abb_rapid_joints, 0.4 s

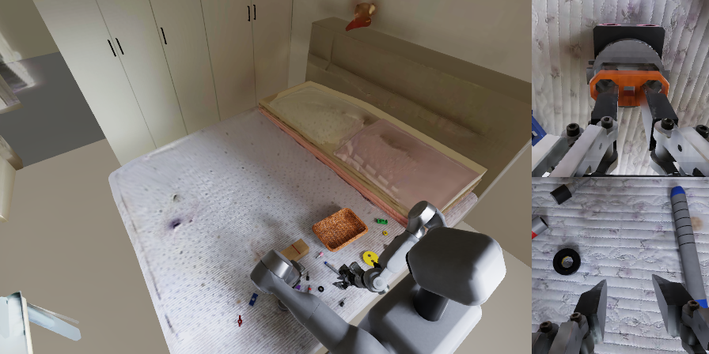R joints -2 41 -92 120 97 10 60, 320 -136 55, 48 9 -87, 18 -98 0, 41. L joints -41 -78 123 -95 -84 28 9, 399 146 73, -1 3 -100, -99 -13 0, 18. Camera 41 520 1495, 56 -40 -73, -58 -81 0
T_ROB_R: MoveAbsJ [-2.0,40.7,-92.0,119.8,97.5,10.5,60.2], vmax, fine, tool0;
T_ROB_R: g_MoveTo 41.4;
T_ROB_L: MoveAbsJ [-41.1,-77.9,123.5,-94.7,-83.6,28.3,8.8], vmax, fine, tool0;
T_ROB_L: g_MoveTo 17.6;

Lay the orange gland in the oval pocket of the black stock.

T_ROB_R: g_MoveTo 42.5;
T_ROB_L: MoveAbsJ [-40.3,-79.0,123.6,-93.2,-84.0,29.0,9.5], vmax, fine, tool0;
T_ROB_L: g_MoveTo 0.0;
